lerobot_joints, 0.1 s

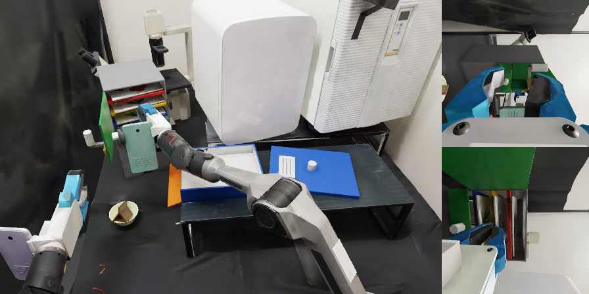R joints 45 132 -115 46 -16 3, 623 173 260, 88 48 1, 0 -1 100, 0. L joints 24 44 -22 58 -20 -5, 360 302 222, 100 8 0, 0 1 100, 40. Camera -219 32 744, 79 -9 -61, -12 -99 -1
{"right_j1.pos": 45.1, "right_j2.pos": 132.4, "right_j3.pos": -115.1, "right_j4.pos": 46.4, "right_j5.pos": -16.4, "right_j6.pos": 2.5, "right_grip.pos": 0, "left_j1.pos": 24.2, "left_j2.pos": 43.9, "left_j3.pos": -21.7, "left_j4.pos": 57.5, "left_j5.pos": -19.7, "left_j6.pos": -5.3, "left_grip.pos": 30}

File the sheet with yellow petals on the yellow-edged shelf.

{"right_j1.pos": 45.1, "right_j2.pos": 132.8, "right_j3.pos": -115.8, "right_j4.pos": 48.8, "right_j5.pos": -16.1, "right_j6.pos": 0.4, "right_grip.pos": 0, "left_j1.pos": 24.2, "left_j2.pos": 43.9, "left_j3.pos": -21.7, "left_j4.pos": 57.5, "left_j5.pos": -19.7, "left_j6.pos": -5.3, "left_grip.pos": 30}
